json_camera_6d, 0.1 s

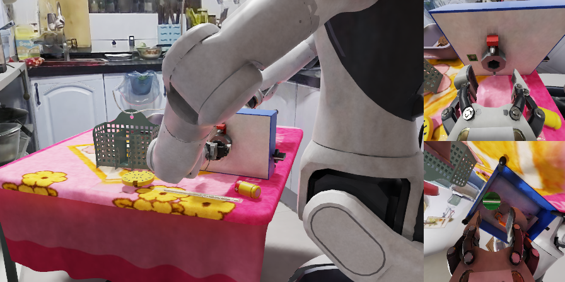R 38 -44 1194, -54 62 -57, 78 61 -8, 56. L 11 15 1032, 37 -9 93, 93 10 -36, 75. Camera 395, 0 -96 -28
{"right": {"position": [0.038, -0.044, 1.194], "rotation": [-0.298, 0.493, 0.817, 0.785, 0.614, -0.085], "gripper": 0.056}, "left": {"position": [0.011, 0.015, 1.032], "rotation": [0.059, -0.991, -0.117, 0.929, 0.098, -0.357], "gripper": 0.075}}

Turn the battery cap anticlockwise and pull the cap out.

{"right": {"position": [0.032, -0.044, 1.193], "rotation": [-0.201, 0.535, 0.821, 0.823, 0.547, -0.155], "gripper": 0.057}, "left": {"position": [0.011, 0.014, 1.032], "rotation": [0.061, -0.991, -0.117, 0.929, 0.099, -0.357], "gripper": 0.075}}
